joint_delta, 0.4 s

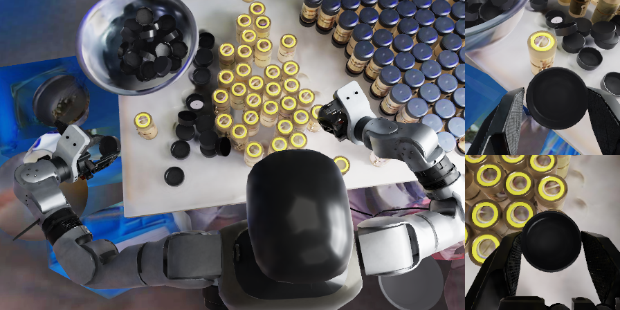R joints -25 -59 5 -28 84 65 -18, 290 -136 121, 59 38 -71, 50 -86 -5, 46. L joints -4 66 21 32 -26 3 -84, 248 327 122, 56 -60 -57, -72 -69 2, 46. Camera -40 78 949, 29 -1 -96, -5 -100 -1

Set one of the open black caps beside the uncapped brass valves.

R471502487622625528297487 L500500500500500500500487
